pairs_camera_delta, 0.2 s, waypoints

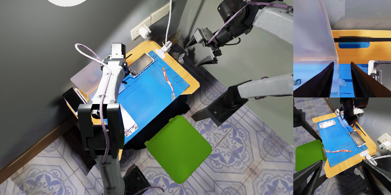R 191 -175 582, -73 39 56, -30 -92 25, 89. L -153 -111 741, -25 -1 97, 75 -64 19, 38. Camera 707, 0 -27 -96

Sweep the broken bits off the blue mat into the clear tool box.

R: position x=+0 y=+0 z=+0 grip=-1 | L: position x=+2 y=+8 z=-24 rotation rx=-2.4 ry=+0.9 rz=-0.3 grip=+10
